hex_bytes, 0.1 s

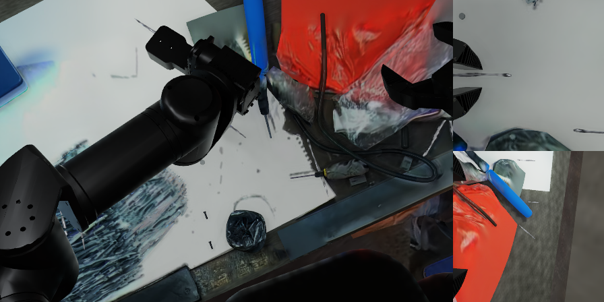R 258 888 363, -51 57 64, 78 -1 62, 94. L -6 1059 307, 0 100 0, 58 0 81, 22. Camera 1071, 0 97 23, 100 0 0

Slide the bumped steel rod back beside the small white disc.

800800800800800800000800800800800800800FFF
